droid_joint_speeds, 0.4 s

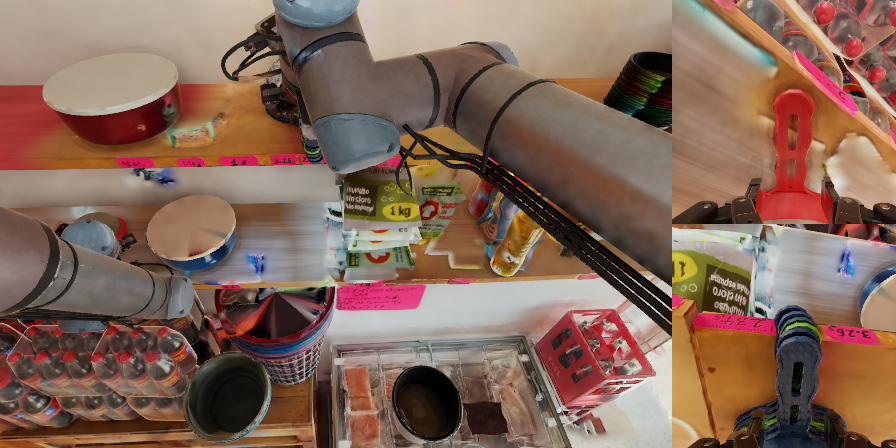R joints 112 -83 88 -133 -99 12, 604 30 422, 64 7 -77, -12 99 0, 50. L joints 90 -57 122 -187 -65 -33, 614 544 27, 49 42 -76, -64 77 0, 50. Camera 49 7 744, 67 -3 -74, -4 -100 1

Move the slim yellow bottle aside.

[-0.03, -0.29, 0.15, 0.08, -0.02, 0.01, 0.43, -0.10, -0.56, 0.32, 0.28, 0.05, -0.10, 0.00]
